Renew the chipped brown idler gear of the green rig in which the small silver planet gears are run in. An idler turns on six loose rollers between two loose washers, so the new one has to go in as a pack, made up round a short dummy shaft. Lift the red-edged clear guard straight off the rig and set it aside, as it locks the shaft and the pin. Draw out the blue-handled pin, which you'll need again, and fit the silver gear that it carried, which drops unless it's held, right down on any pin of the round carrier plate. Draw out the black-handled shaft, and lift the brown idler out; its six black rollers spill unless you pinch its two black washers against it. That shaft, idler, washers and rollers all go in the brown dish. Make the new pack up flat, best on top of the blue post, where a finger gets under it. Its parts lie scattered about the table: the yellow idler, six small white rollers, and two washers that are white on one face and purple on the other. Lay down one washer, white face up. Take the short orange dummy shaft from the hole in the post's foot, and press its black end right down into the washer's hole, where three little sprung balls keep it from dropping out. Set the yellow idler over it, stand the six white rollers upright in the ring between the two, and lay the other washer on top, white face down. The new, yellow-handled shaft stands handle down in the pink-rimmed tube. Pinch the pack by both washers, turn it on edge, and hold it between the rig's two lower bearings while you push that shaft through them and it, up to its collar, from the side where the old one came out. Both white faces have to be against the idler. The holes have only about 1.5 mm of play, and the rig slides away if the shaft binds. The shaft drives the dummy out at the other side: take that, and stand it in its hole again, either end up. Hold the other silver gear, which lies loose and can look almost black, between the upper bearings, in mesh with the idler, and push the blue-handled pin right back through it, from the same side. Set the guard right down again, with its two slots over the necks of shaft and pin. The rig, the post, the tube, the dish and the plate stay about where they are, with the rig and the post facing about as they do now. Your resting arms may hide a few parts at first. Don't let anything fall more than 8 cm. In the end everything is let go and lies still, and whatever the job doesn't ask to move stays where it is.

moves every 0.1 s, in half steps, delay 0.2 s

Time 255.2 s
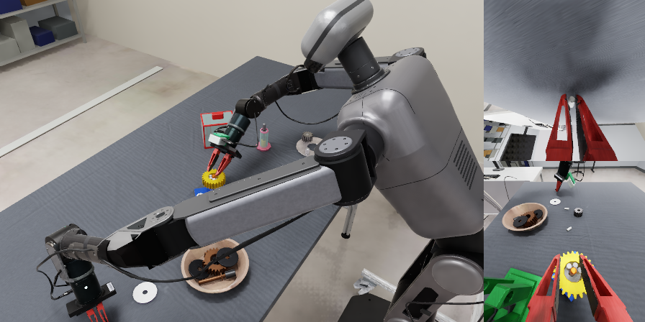C539 R476696481452554431418500557029 L415723367524591465582500557009

L500494496
L500494496
L500496496
L500496496
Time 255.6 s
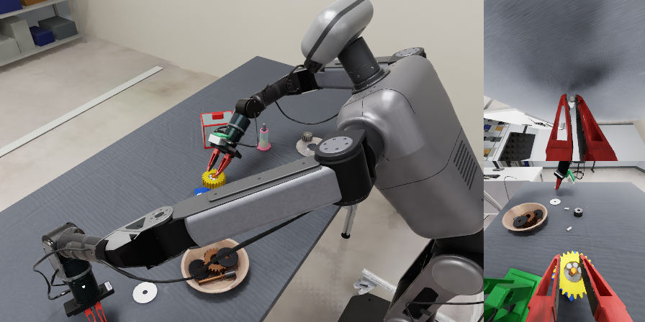C539 R476696481452554431418500557029 L415722367524591465582500557009

L500496496
L500498496
hold
hold
hold
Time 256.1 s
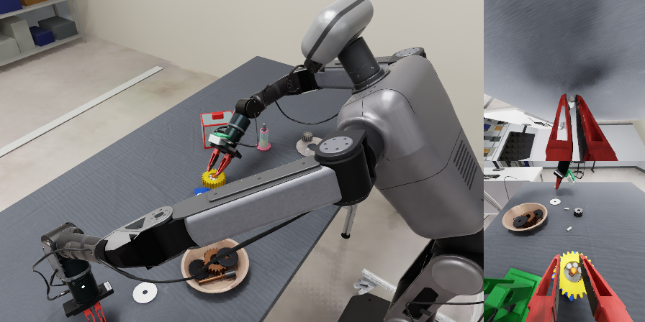C539 R476696481452554431418500557029 L415721366525590465582500558009

R497490563506508501500
R496462673517526504500
R499450717519534506500
R501468647513524505500
R505494550504508502500
R505504491
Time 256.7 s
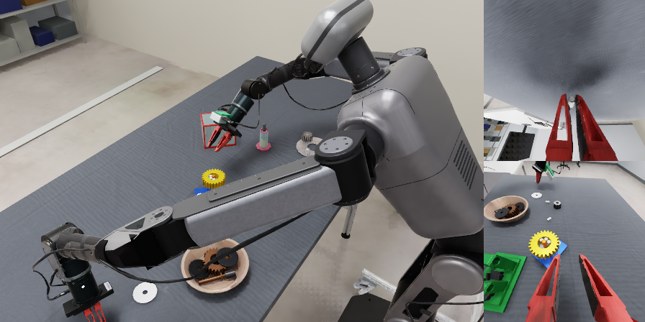C539 R475689508441558444427492568029 L415721366525590465582500558009

R503504490
R503504492
R501504492
R501504492
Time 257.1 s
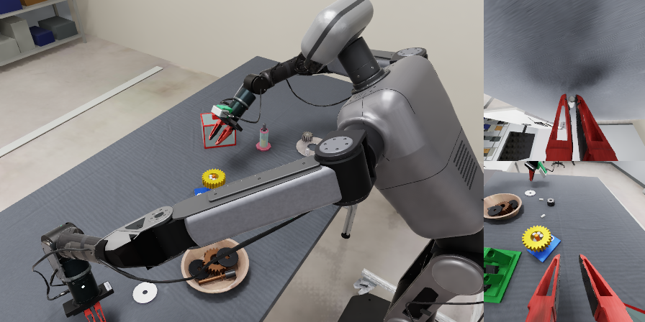C539 R476688512439558446429491570029 L415721366525590465582500558009

R501502494
hold
hold
hold
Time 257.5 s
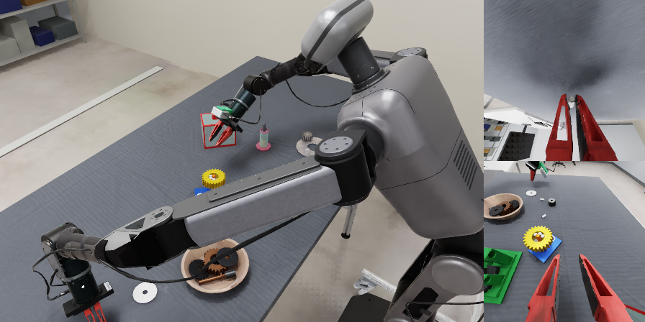C539 R476689511440558445428491569029 L415721366525590465582500558009

L498502518506506499491
L493504567522520500491
L492504638546538499491
L499492699566554499491
L515468742579564502491
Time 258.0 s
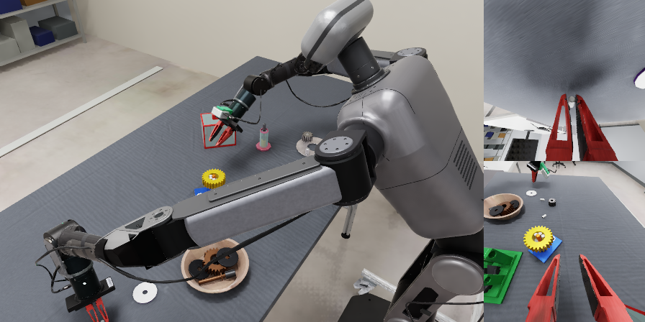C539 R476689511440558445428491569029 L414722374522593472587494549009

L542438763585568503491
L570408762587568503491
L591384738583564503491
L604374700575556504491
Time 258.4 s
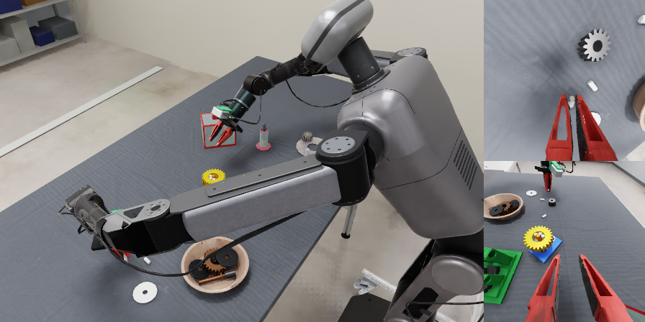C539 R476689511440558445428491569029 L420715423520596518598481497009

L601380654565544503491
L584402606548532501491
L552438557528518501491
L520472522510506501491
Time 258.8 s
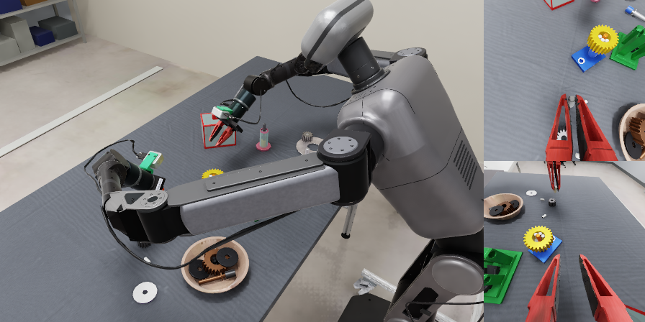C539 R476689511440558445428491569029 L440693461532578554589495455009

L504490504
L500496500
hold
hold
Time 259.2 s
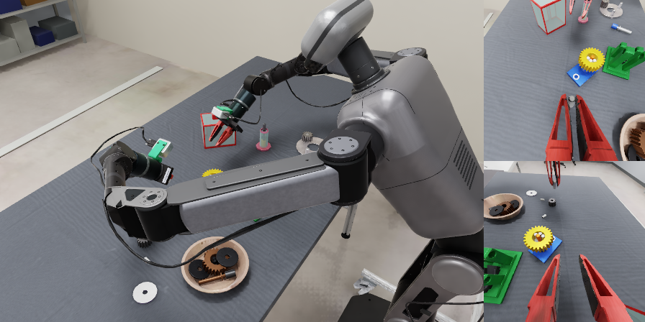C539 R476689511440558445428491569029 L445688466534574558587499450009

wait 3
L520506514508504497491
L574522549523512488491
L637542578536516476491
L674556586539516470491
L669554573533512468491
L619540544520506476491
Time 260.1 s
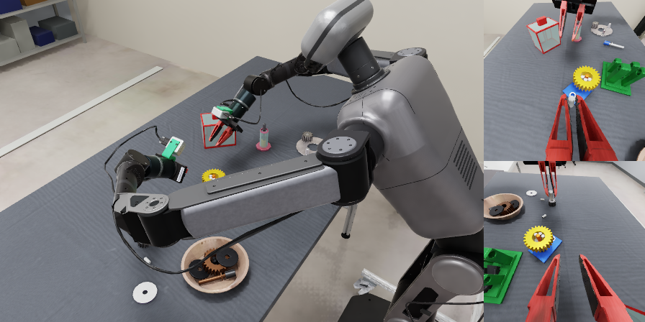C539 R476689511440558445428491569029 L459690476543558569584503445009

L560524518507502487491
L523510504
L506502501
L504502500
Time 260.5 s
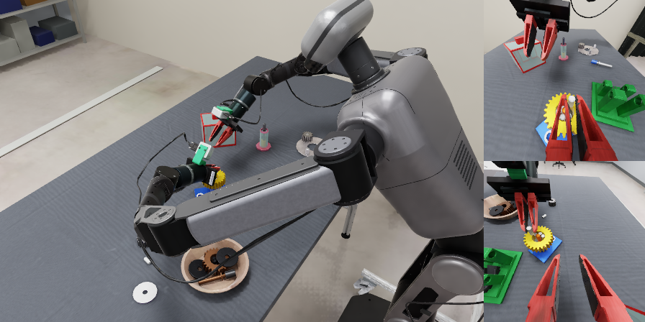C539 R476689511440558445428491569029 L479696484552542574582500442009

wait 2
L502504500
L502506500
L502506500
L500506500
L500506500
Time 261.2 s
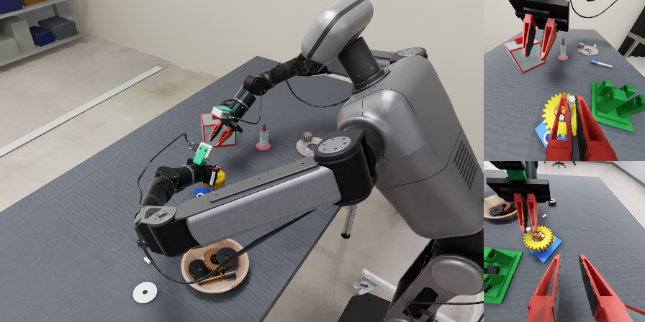C539 R476689511440558445428491569029 L479696484552542574582500442009

L500506498
L500506498
L500508500
L500508500
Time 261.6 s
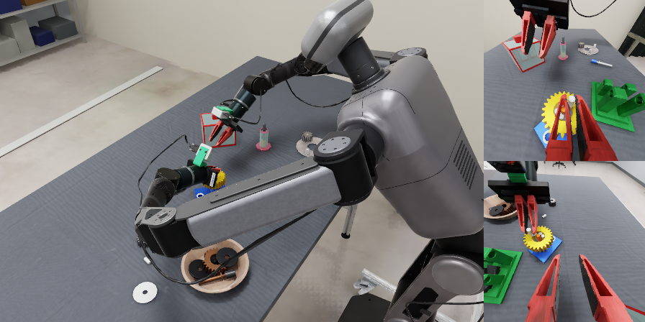C539 R476689511440558445428491569029 L479697484552542574582500442009

L500506500
L500504500
hold
hold
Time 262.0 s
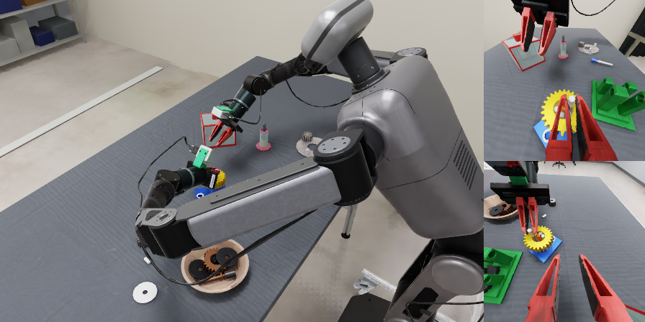C539 R476689511440558445428491569029 L479698484552542574582500443009

hold
hold
L502502504
L500502504502500498491
L502502504
L500504502
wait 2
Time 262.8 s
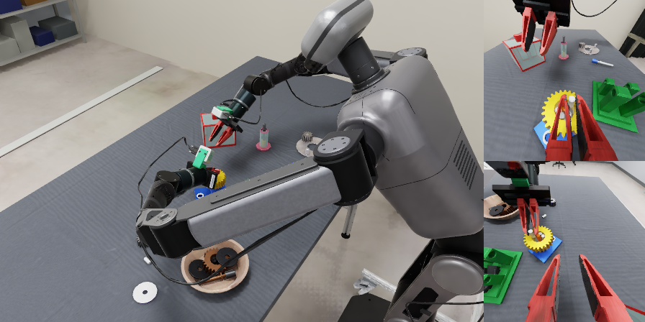C539 R476689511440558445428491569029 L479698484552541575582499443009

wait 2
L500502500
L500504500
L500504500
L502504500
L502506500
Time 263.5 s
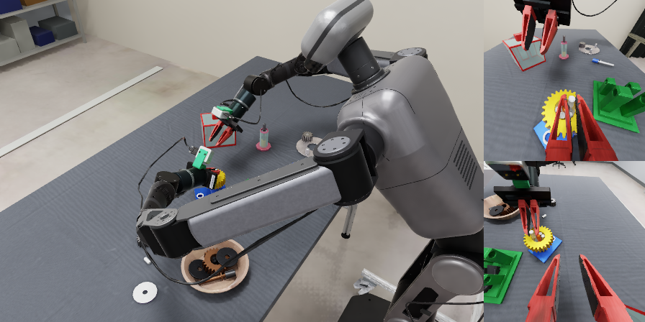C539 R476689511440558445428491569029 L479699484552541575582499443009

L500506500
L500506500
L500504500
L502504498
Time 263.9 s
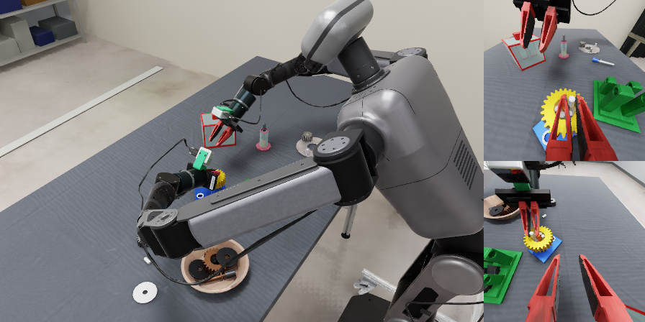C539 R476689511440558445428491569029 L479700484552541575582499443009

L502504498
L500504500
L500506500
L500504500
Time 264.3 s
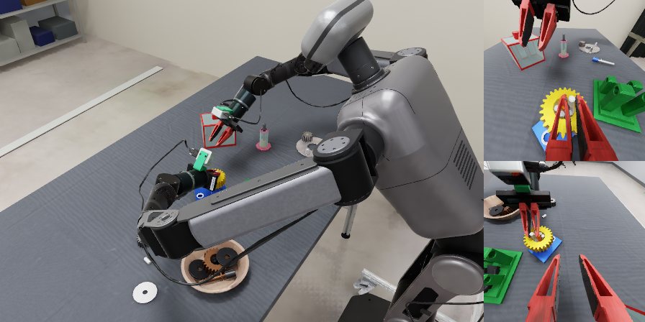C539 R476689511440558445428491569029 L479701484552541575582499443009

hold
hold
hold
hold
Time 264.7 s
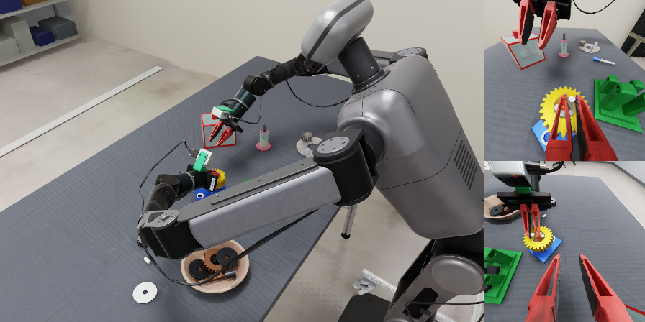C539 R476689511440558445428491569029 L479701484552541575582499443009

L500502498
L498504496
L497506494
L497504492
L497502494500500500514
L498502496500500500509
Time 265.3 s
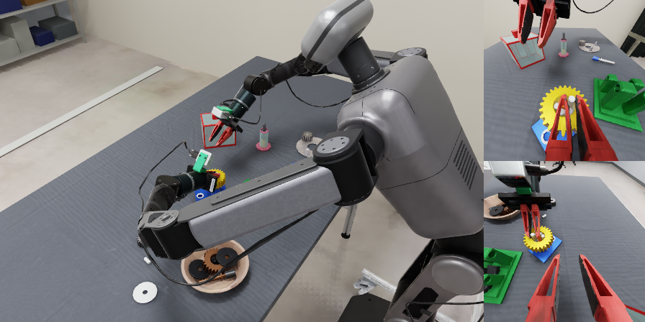C539 R476689511440558445428491569029 L479702484552541575582499443009

L498502498500500500506
hold
hold
hold
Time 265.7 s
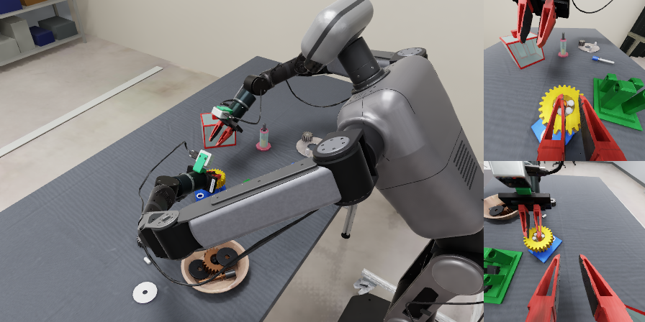C539 R476689511440558445428491569029 L479702484553541575582500442018

L498488498500498502512
L498476500500498502511
L496468500500500502507
L490470501
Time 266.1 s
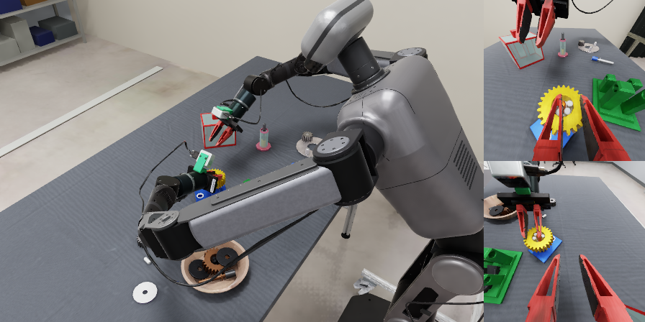C539 R476689511440558445428491569029 L480701484553541574582499442026

L492482501
L494492501
L496496500
L498496500
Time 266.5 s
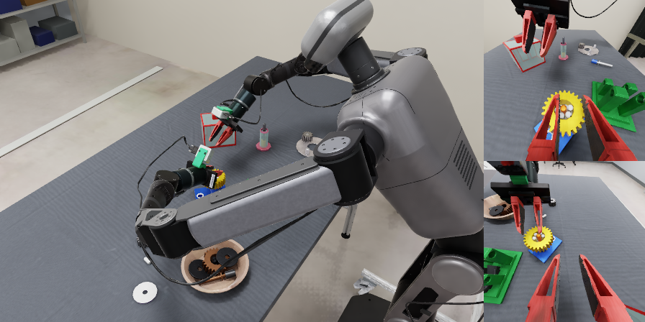C539 R476689511440558445428491569029 L479697484552541575582500443029

hold
hold
L496498500
hold
hold
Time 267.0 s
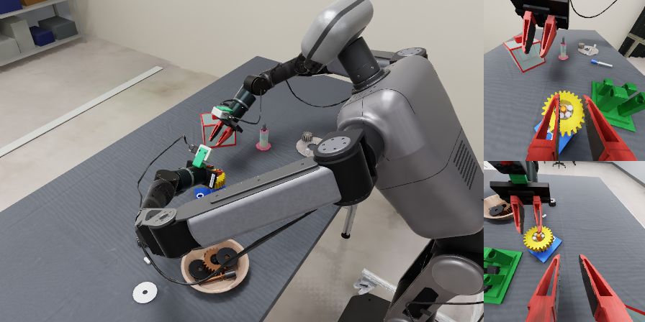C539 R476689511440558445428491569029 L479697484552541574582500443029

hold
L488502477501502512500
L465506437500508534500
L454504422496508539500
L464498449498502520500
L486496483
hold
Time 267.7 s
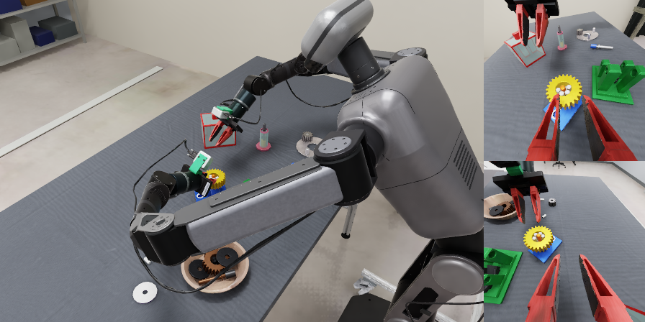C539 R476689511440558445428491569029 L473698474547551572578514439029

L504500502
L504500502
L504500502
hold
hold
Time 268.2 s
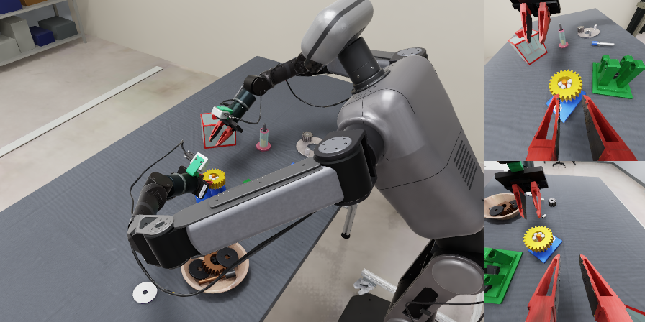C539 R476689511440558445428491569029 L472698473546552572578515440029

L502502498500504504500
L499510486499510514500
L493520471501518528500
L485530455502524540500
L473538438499530548500
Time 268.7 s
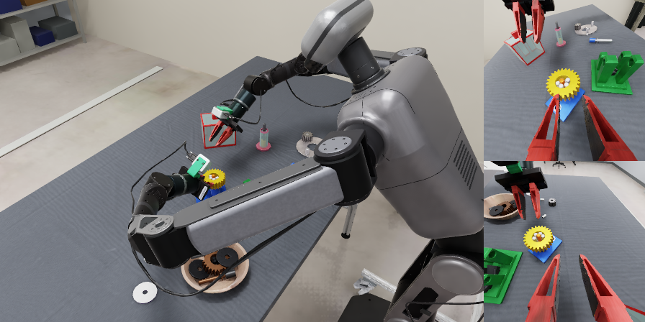C539 R476689511440558445428491569029 L473699471546555570573521435029

L464544425498538557500
L455546416497542563500
L444546407493546567500
L435544400489550568500
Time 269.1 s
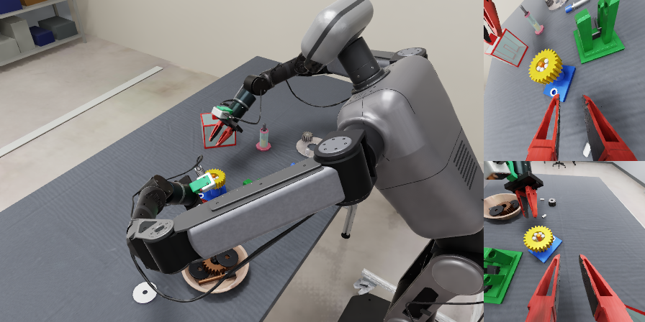C539 R476689511440558445428491569029 L467709458538573557535546418029

L427536397487550566500
L421528398483548564500
L417520400480546562500
L418512406478544557500
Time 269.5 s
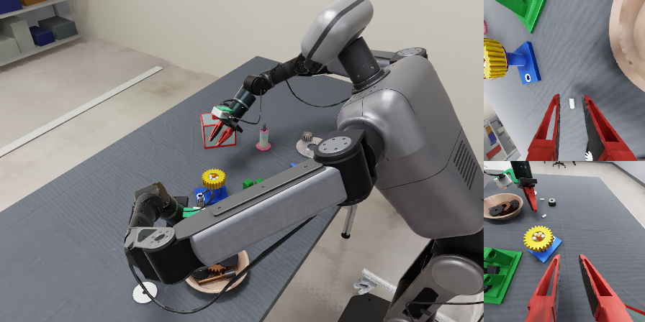C539 R476689511440558445428491569029 L456716442520589541485544412029

L422504412477540551500
L430496423478534543500
L443492434481526534500
L455490451485518526500
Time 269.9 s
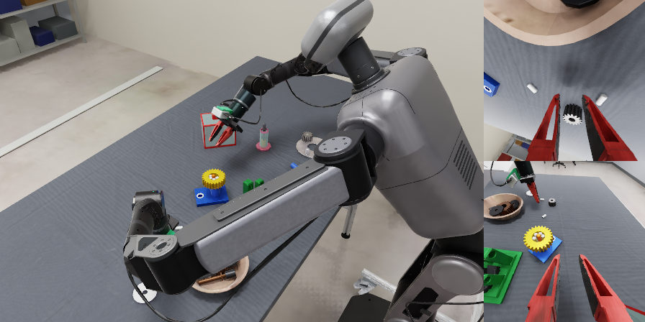C539 R476689511440558445428491569029 L439719423491597523441514421029

L473492469492510515500
L486496485497502506500
L493498493
L495498494
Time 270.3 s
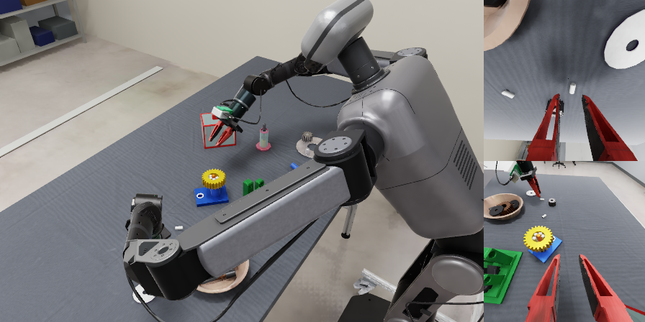C539 R476689511440558445428491569029 L434718417482597518433501426029

L495498494
L498498496
L496498496
hold
hold
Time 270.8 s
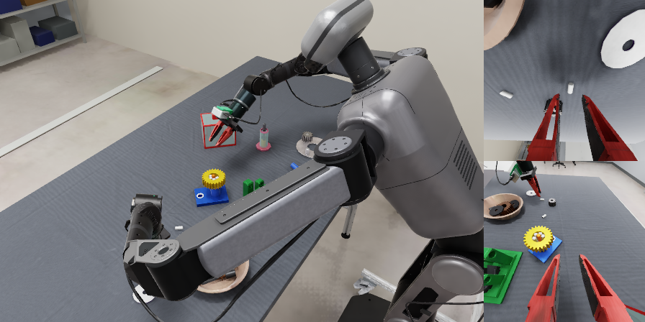C539 R476689511440558445428491569029 L433718416481597518433500426029

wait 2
L500518502500502500500
L500554504500506500500
L504568504500508500500
L513548505500506496500
L513520505
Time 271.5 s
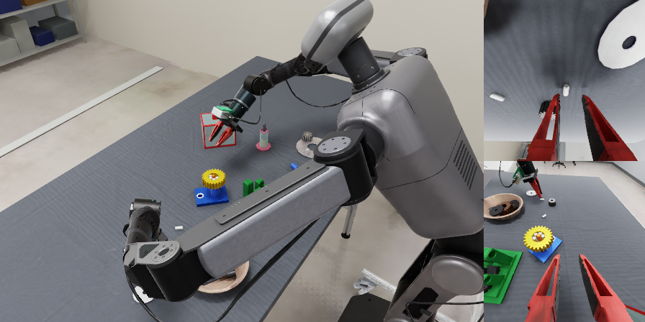C539 R476689511440558445428491569029 L431722416480596518432499427029

L504506504
L505504506
L505504506
L505504506
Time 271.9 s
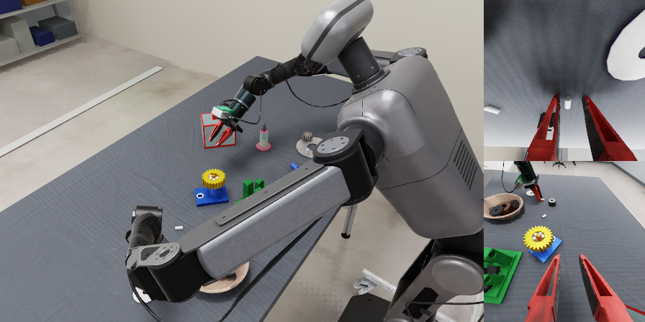C539 R476689511440558445428491569029 L432726415481597518431500428029

L502502504
hold
hold
hold
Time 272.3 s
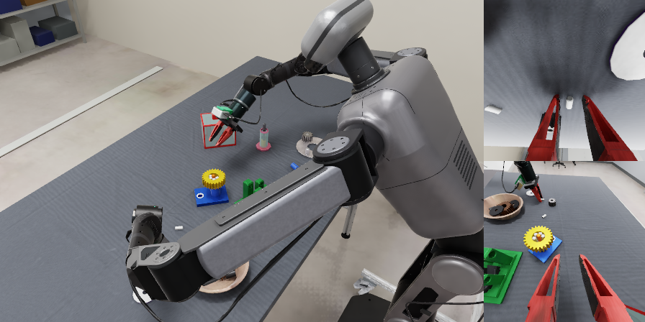C539 R476689511440558445428491569029 L432726416481597518430500428029

L502500500500500500470
L502500500500500500470
L500500500500500500484
L500500498500500500491
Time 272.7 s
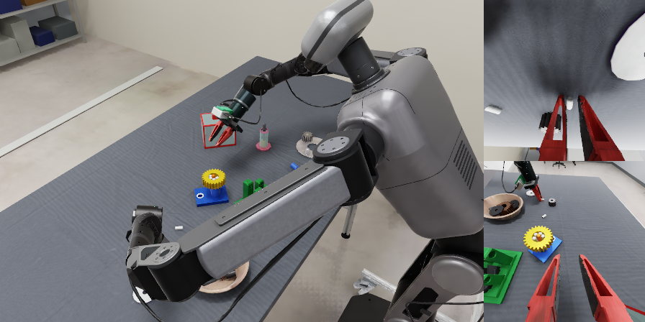C539 R476689511440558445428491569029 L433726416481597518430500428009

L500500500500500500491
L500500500500500500491
L500488498
L500476498
L496468498
L491468495
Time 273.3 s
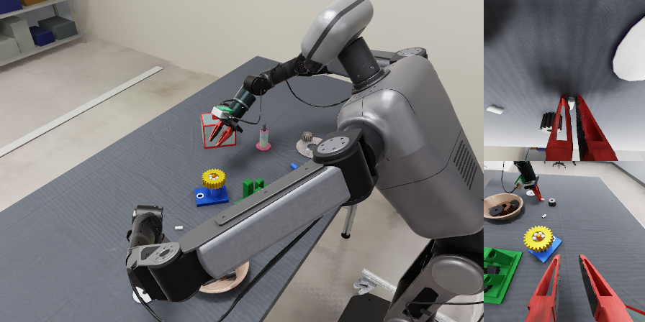C539 R476689511440558445428491569029 L433726417482597518430501428009

L491480495
L494490497
L496494496
L496496496
